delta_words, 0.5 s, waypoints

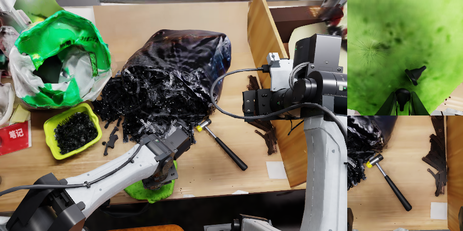R 216 469 282, -3 89 46, 100 0 6, 98. L -58 724 161, -4 100 -4, 95 5 32, 14. Camera 774, -2 88 48, 100 2 0

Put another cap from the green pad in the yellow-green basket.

R tipaway 0 L left 177 up 46 away 86 tipaway 29 cw 2 close 2
